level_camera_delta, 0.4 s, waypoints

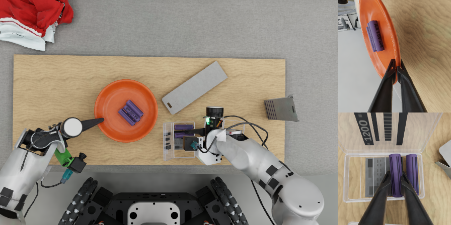R 76 807 -57, -67 74 8, 2 -8 100, 13. L -137 758 -25, 78 56 27, -52 83 -20, 4. Camera 830, 4 100 0, 100 -4 0

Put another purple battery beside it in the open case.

R500499503500500500515 L500500500500500500496
